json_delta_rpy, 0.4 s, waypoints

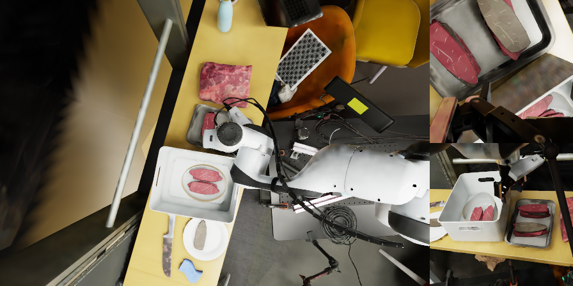R 553 -167 213, -4 5 -100, -66 75 6, 89. Camera 603 -141 1175, 0 -3 -100, -100 2 0

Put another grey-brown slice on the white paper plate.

{"arm": {"position": {"x": -34.7, "y": -56.2, "z": -101.9}, "rotation": {"roll": -3.3, "pitch": -2.0, "yaw": 27.5}}}
